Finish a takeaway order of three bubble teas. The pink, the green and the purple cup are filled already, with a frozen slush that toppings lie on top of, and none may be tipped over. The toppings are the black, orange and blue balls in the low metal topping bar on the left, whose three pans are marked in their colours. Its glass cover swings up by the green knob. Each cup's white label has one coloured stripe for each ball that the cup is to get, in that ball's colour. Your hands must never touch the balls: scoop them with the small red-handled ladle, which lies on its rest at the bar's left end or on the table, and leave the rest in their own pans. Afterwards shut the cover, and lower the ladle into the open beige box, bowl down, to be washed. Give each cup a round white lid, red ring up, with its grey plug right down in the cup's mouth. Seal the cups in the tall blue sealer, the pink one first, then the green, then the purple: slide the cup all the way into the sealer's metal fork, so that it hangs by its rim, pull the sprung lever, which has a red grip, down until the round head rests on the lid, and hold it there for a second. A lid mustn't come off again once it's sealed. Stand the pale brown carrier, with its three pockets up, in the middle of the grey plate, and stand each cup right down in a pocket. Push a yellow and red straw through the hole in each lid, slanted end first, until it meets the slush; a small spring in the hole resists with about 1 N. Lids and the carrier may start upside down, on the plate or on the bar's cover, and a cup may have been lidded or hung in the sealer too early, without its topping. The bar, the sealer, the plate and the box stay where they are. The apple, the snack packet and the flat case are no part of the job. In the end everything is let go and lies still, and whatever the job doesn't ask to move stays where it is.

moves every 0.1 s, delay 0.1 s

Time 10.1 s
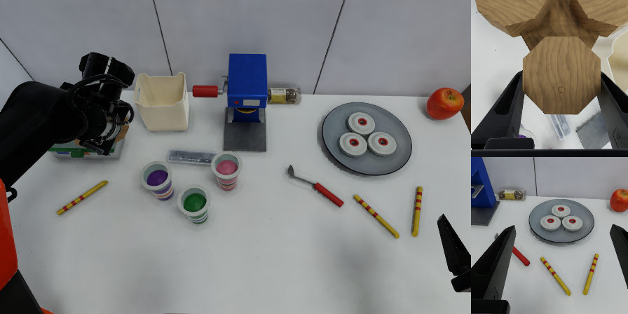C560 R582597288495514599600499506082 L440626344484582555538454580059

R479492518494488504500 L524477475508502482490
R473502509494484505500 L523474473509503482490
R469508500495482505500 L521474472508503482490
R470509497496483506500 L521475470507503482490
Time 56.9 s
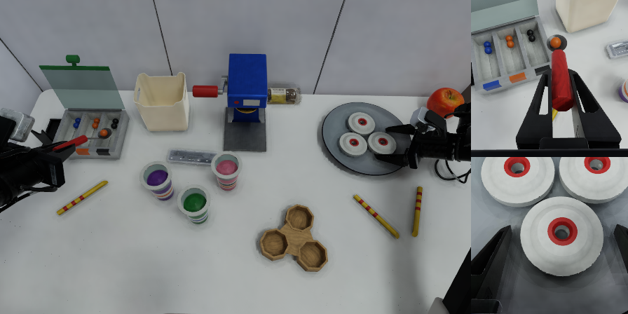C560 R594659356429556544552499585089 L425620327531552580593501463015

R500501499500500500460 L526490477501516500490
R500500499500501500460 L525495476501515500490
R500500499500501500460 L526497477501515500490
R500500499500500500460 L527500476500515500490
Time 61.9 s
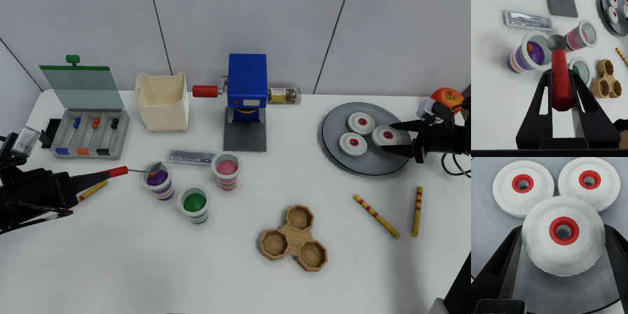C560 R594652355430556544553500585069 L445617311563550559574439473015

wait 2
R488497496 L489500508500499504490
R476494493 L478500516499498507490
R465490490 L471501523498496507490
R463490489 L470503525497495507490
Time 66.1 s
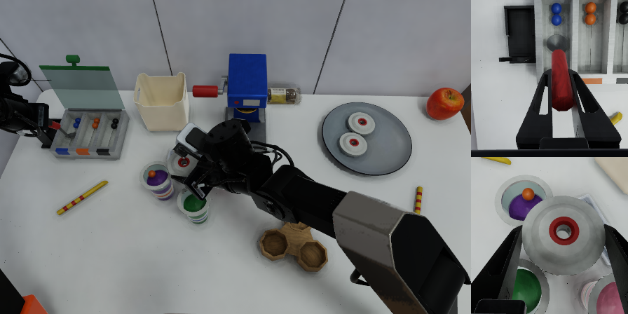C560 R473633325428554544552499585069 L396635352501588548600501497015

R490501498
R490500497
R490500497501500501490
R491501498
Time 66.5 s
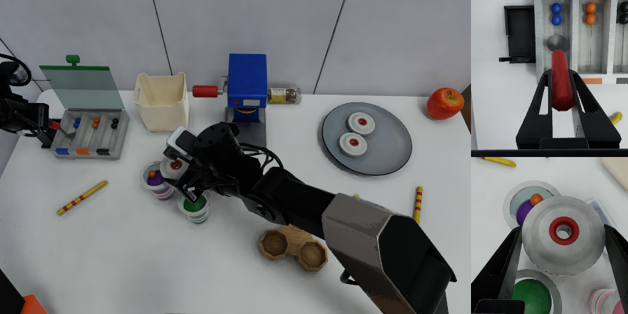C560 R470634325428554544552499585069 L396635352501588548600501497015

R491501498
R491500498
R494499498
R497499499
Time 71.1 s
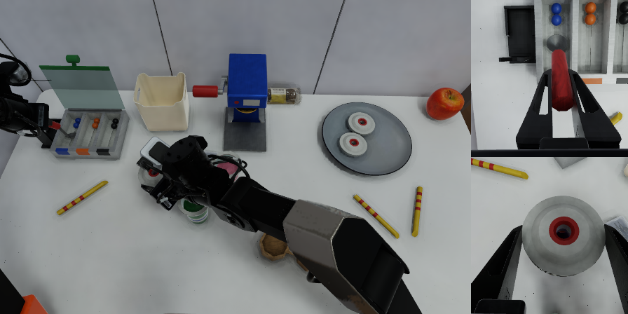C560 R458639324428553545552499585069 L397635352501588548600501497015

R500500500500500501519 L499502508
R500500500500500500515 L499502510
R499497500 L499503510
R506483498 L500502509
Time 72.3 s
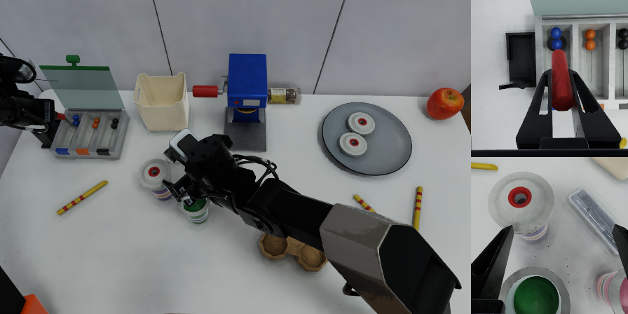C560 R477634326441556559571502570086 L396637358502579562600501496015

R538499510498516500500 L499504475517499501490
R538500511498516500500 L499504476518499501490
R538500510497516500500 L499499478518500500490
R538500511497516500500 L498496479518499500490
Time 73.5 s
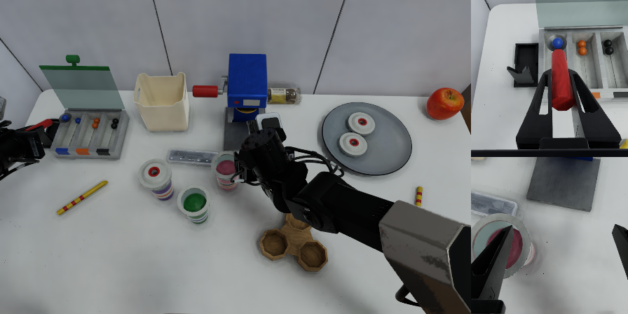C560 R516636336485562577599506515086 L396630346502551586600501497015

R538504510497516499500 L498498501
R537504510498516500500 L499498501
R536503511498516500500
R537504511498516500500
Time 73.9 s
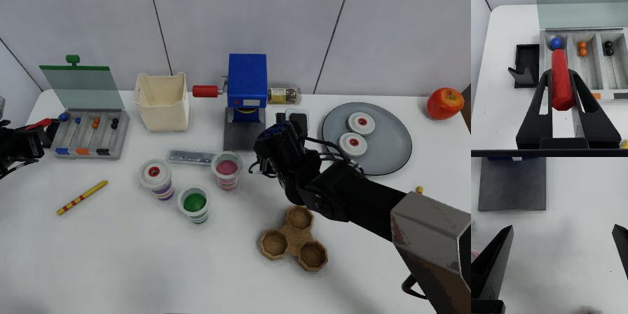C560 R531639339503566575600505492086 L396630346502551586600501497015

R537504511498516500500
R537506511498516499500
R537506511498516499500
R537506511498516500500
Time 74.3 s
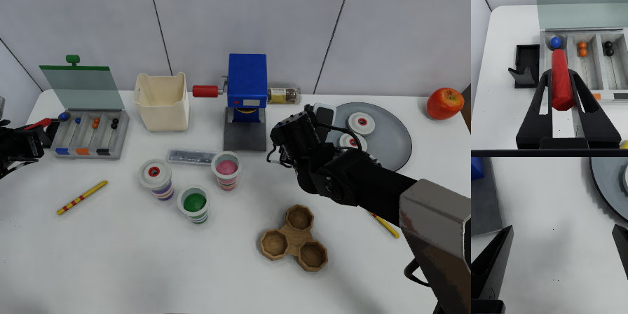C560 R545641343519568571595505470086 L396630346502551586600501497015

R537506511497516500500
R537506511497516500500
R535505510498515499500
R523503507499510499500
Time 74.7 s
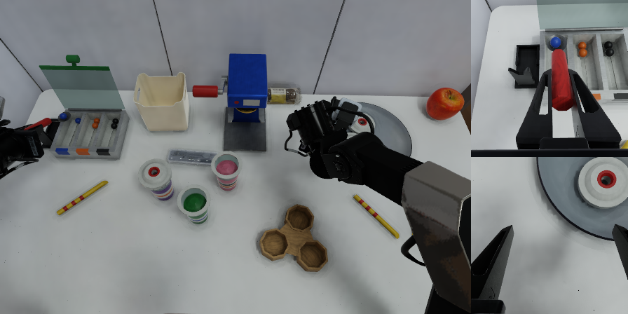C560 R559644346534570562586503449086 L396630346502551586600501497015

R519503506499508500500
R520502506499509500500
R522502507499509500500
R516502506499507500500
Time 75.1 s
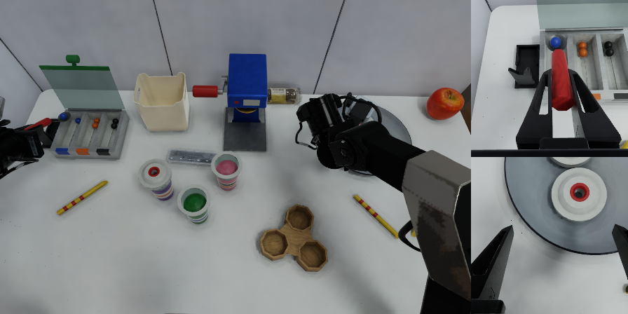C560 R566645348541571557580501440086 L396630346502551586600501497015

R512503505500505500500
R509504505
R508505504500502500500
R507505503
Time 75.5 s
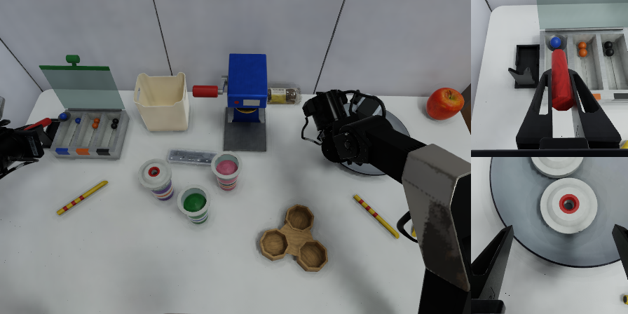C560 R570646350544571555577501436086 L396630346502551586600501497015

R507506503499502500500
R507506503
R507505503500502500500
R505502502
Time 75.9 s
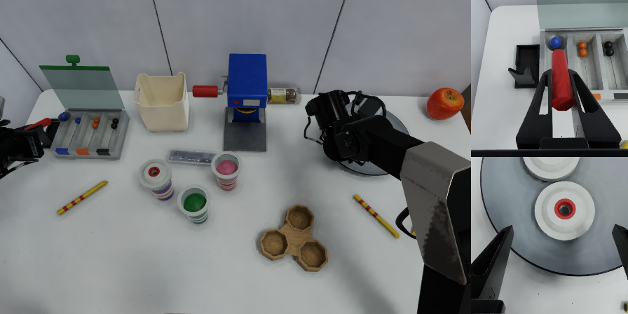C560 R572649351545572553576501435086 L396630346502551586600501497015

R503501501
R502501501
hold
hold
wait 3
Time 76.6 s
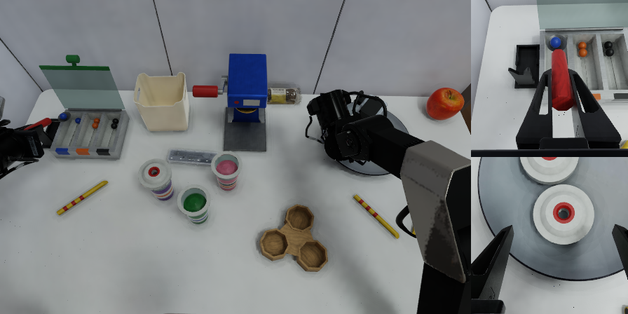C560 R573649351545572553575501434086 L396630346502551586600501497015

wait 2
R504509503 L508492495500505500490
R509519506 L516485490500510500490
R511525507 L520475487501513501490
R510525507 L521471486502513501490
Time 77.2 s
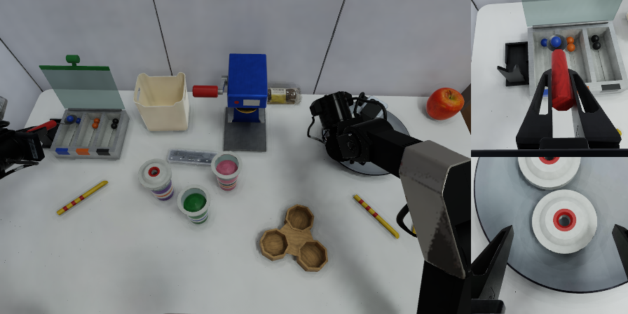C560 R575653353545571554575502434086 L400628344510553584599500488015

R507518506 L523471486502513501490
R505513504 L525473486502514501490
R502507502 L527477485502516501490
R500503500 L528481483502516500490
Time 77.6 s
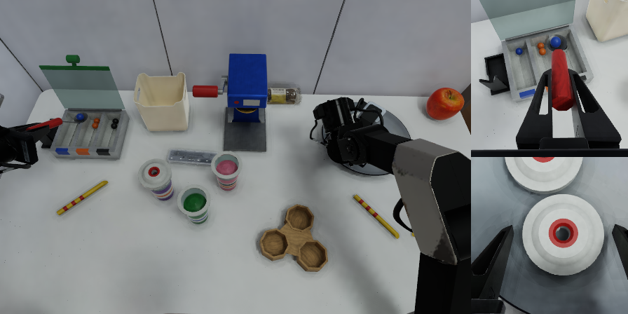C560 R577659355546571553575501434086 L411617338529552581594501465015

R500501499500500500460 L529487482501517500490
R500500500500500500460 L530491482501518501490
R499500500500500500460 L530495482501518500490
R499499500500500500460 L531497481500518500490
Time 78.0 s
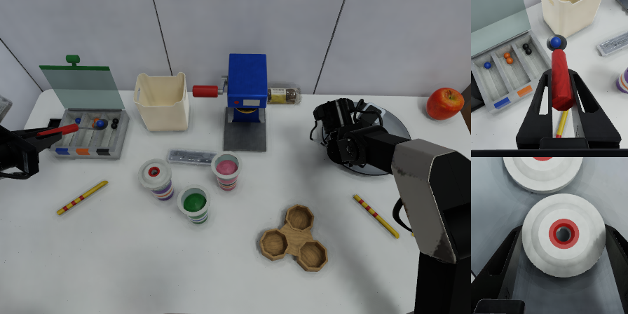C560 R577660355546571553575501434069 L422614330548551571582501443015

R499500500500500500460 L531498481500518500490
R499500500500500500460 L531498481501518500490
L530499481500518500490
L531499481500519500490
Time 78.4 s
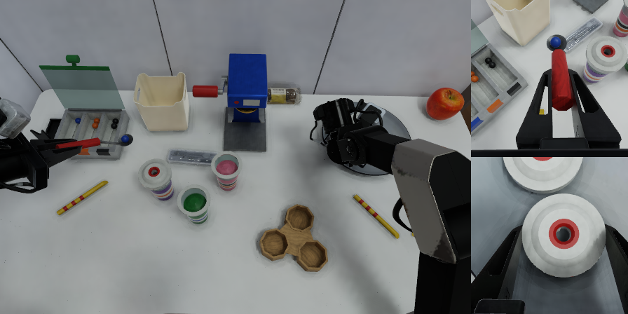C560 R577660355546571553575501434069 L434614322564551557566502424015

R500485500 L531500482500519500490
R500470500 L530503483499518500490
R500473502 L519504490499511500490
R499482503 L519505489499511499490
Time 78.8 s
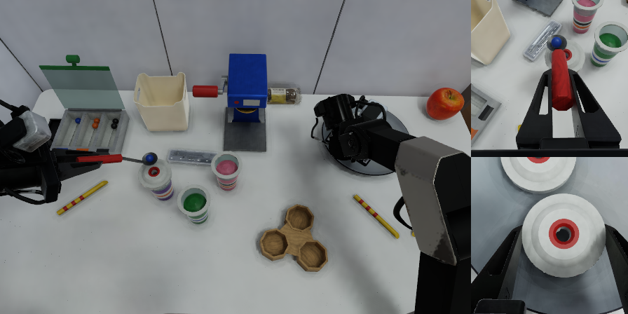C560 R578654355546572552575500434069 L444614316575551542547502412015

R499494502 L524506485500515500490
L519505489499511500490
L517505491499510500490
L517505490499511500490
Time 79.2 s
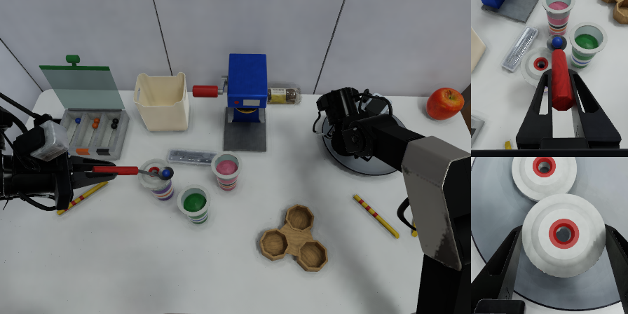C560 R578652355546572553575501434069 L451615311580551530533504406015

L517506489499511499490
L512505493499508499490
L510505494499506500490
L510504494499506500490
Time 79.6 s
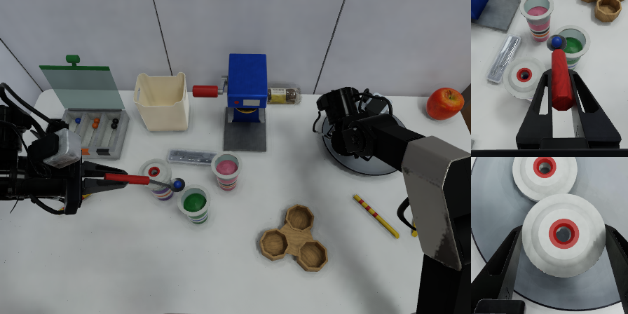C560 R577652355546571553575501434069 L456617308583551521523503403015

L509503495500505500490
L508503496500505500490
L507503495500505500490
L508503495499505500490
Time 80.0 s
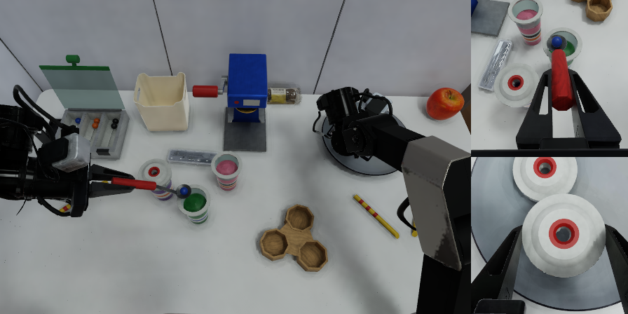C560 R577652355546571553575501434069 L459618306584552515516503401015

L507503496499504499490
L505502498
L502502499
L501502499
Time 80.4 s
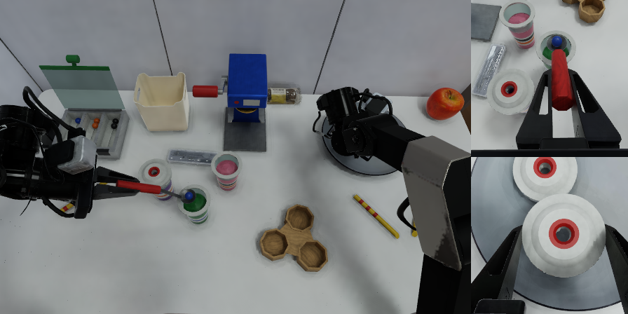C560 R577652355546571553575501434069 L461618305585551512513502401015

hold
hold
hold
hold
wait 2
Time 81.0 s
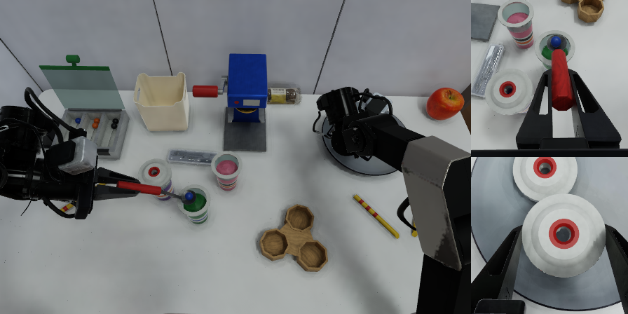C560 R577652355546571553575501434069 L461619305585551512513501401015

hold
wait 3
L505506501494497500490
L509512502489494499490
L507512502487492498490
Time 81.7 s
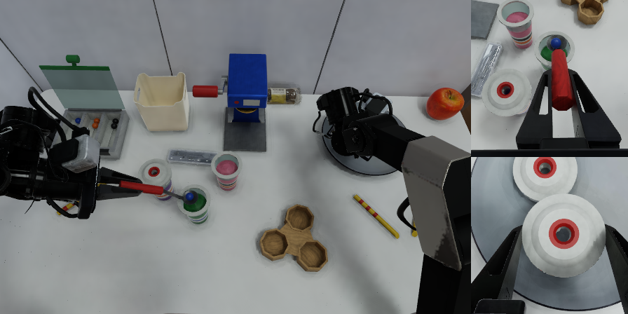C560 R577652355546571553575501434069 L462620305585551512516496401015

L504509502485491498490
L500506503485491498490
L498505503486492498490
L497504504485491498490
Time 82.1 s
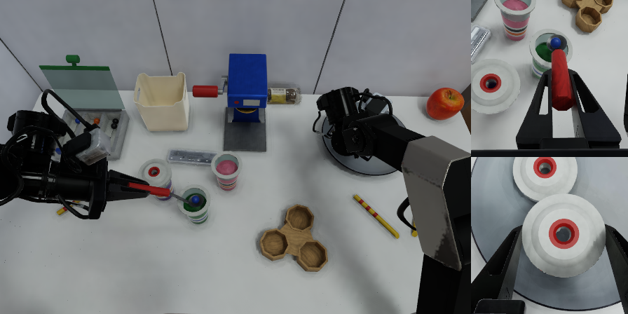C560 R577652355546571553575501434069 L463623306585551511528473408015

L498503503484490498490
L498503503485490498490
L498502503486491498490
L497502503485491498490
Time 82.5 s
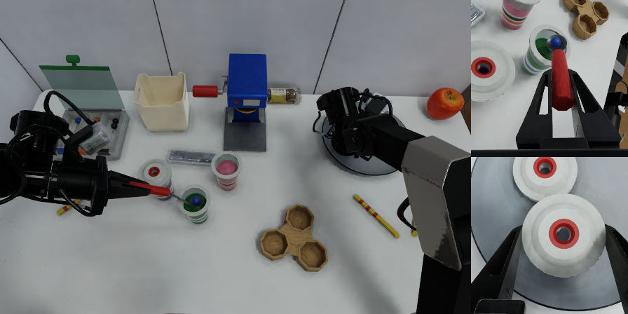C560 R577652355546571553575501434069 L463624307585551511538452421015

L497502503485491498490
L498502503486491499490
L498501503487492499490
L499500502493495499490
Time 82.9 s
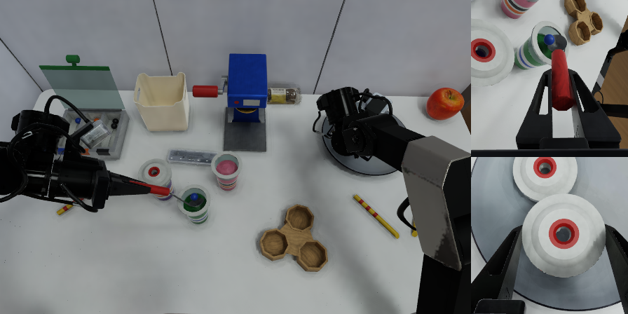C560 R577652355546571553575501434069 L463625308585551511546437437015

L499500502
hold
hold
L499484500504502501490
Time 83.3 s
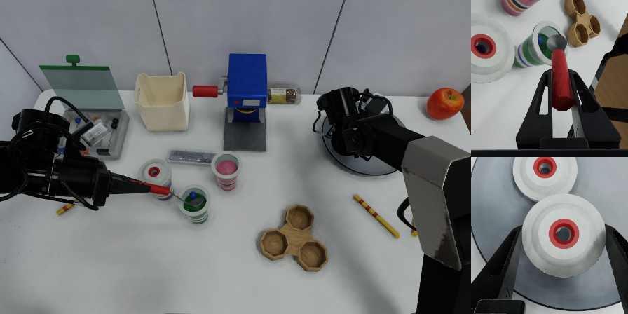C560 R577652355546571553575501434069 L463625308585551511546435439015

L501469499507504501490
L501475500506502501490
L500489500
L500498499
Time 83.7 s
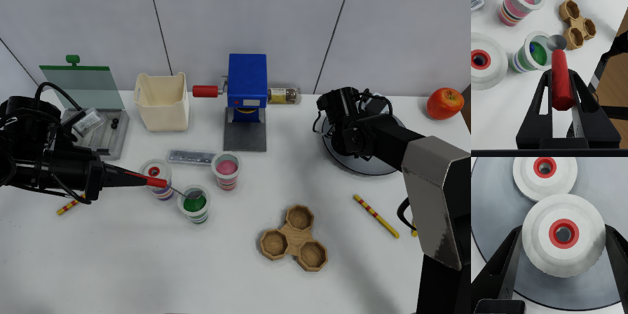C560 R577652355546571553575501434069 L463618308585551512545439434015

hold
hold
R489496494500497500490 L491495508501495504490
R477493488500495500490 L481491517501490508490
R469490484500493500490 L476488524502488510490
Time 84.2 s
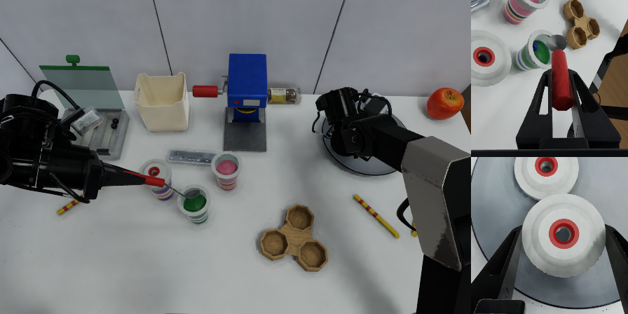C560 R574651354544572554577501436069 L460616311581556517553443437015

R468488483500492500490 L475488525502487511490
R470487483500493500490 L475490526502486511490
R470488482501493500490 L476490525502486511490
R470488483501492500490 L475491525502486511490
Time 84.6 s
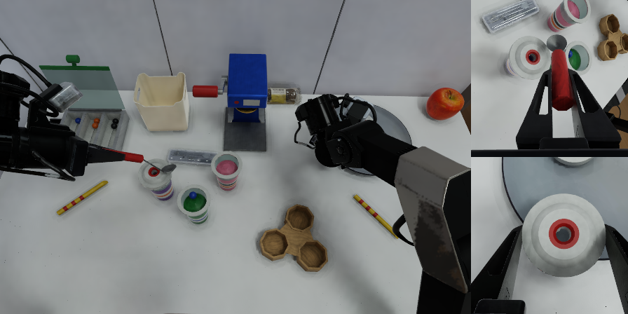C560 R562647347539572558583501444069 L450612321566568533572455447015

R470488482500492500490 L475493526502487511490
R470488482500493500490 L475500526502487511490
R470488483501493500490 L475506526501486511490
R469487484502492500490 L477512525501486511490
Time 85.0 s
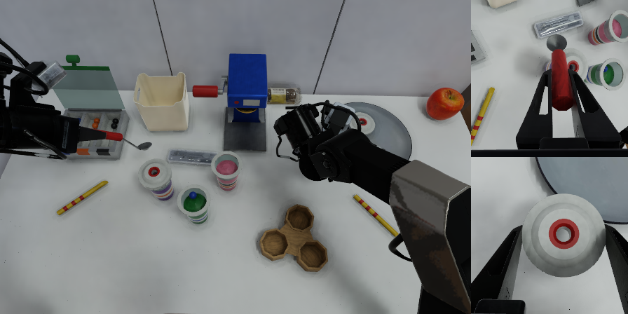C560 R550643341533572561588501452069 L440612330546576546587470462015

R470486484501492500490 L479514524502488510490
R470487484501492500490 L480517522501488510490
R469486484501493500490 L480520521500488510490
R469487483501493500490 L480520521501489510490
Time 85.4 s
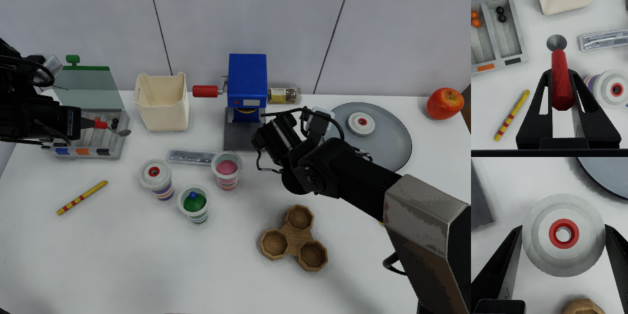C560 R539639335526572565592501462069 L431617340524580555597485479015

R469487484501492501490 L480521521501489510490
R470488484501492501490 L481522521499489509490
R469489484501493500490 L483524520497490508490
R468490483501492500490 L490529517491494505490
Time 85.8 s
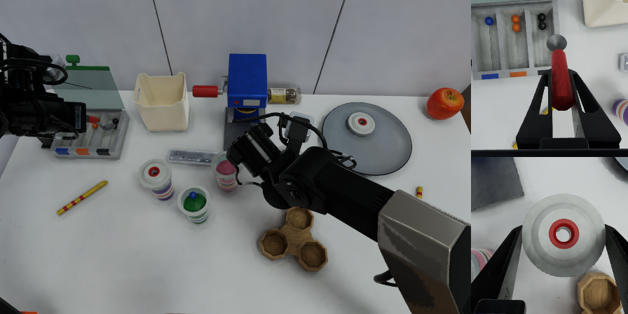C560 R527633329519571568596502471069 L423624348504582558600499494015

R468491483500491500490 L496532515487498502490
R468494483500489500490 L498529511490499501490
R467496483501488500490 L499526507494499501490
R467500482501486500490 L500515502
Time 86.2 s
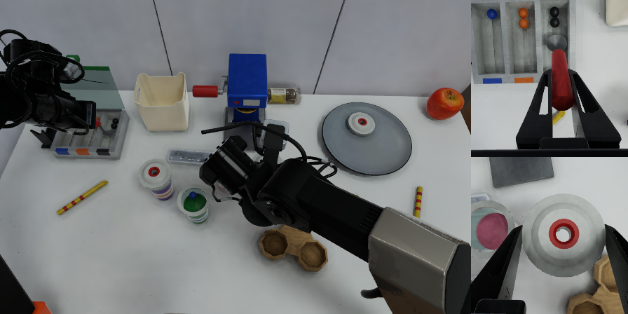C560 R515631322510570570599501484069 L422634352501588548600501496015

R467502482500484500490 L500505500
R469505482500484500490
R471506483501484500490
R482503488501490500490
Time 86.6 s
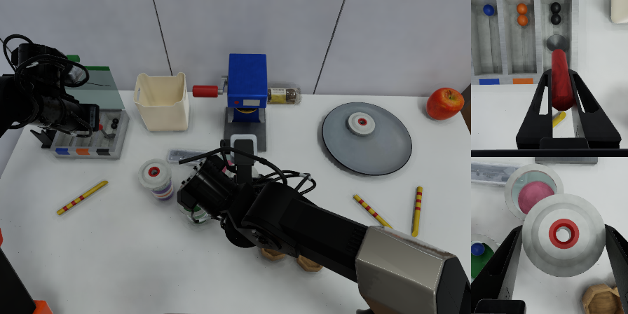C560 R502633317494570571600501507069 L422635352501588548600501496015

R485503489500492501490
R483502490500490500490
R483502489500490500490
R488502492500493500490
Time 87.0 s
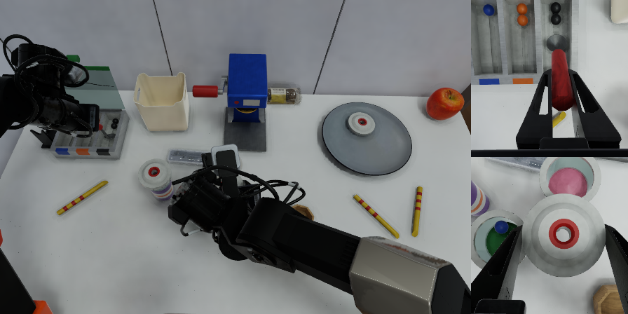C560 R495633313485570570598501519069 L422635352501588548600501496015

R491503493500495500490
R491502494501495501490
R491502493501495500490
R493501494500496500490
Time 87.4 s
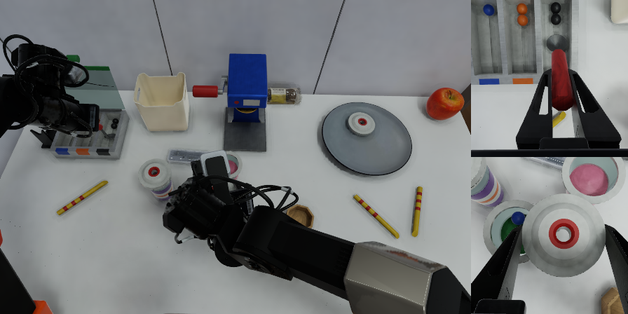C560 R492635311481569570597501526069 L422635352501588548600501496015

R493500495500496500490
R493501495500496500490
R493502495500496500490
R495502496
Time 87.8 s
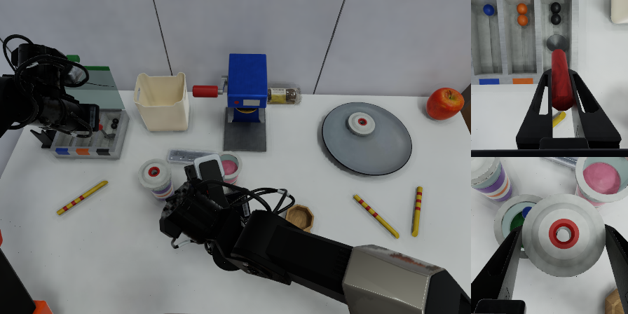C560 R489634310477569569595501531069 L422635352501588548600501496015

R498502498
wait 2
R497501499
R493501499
R493501499
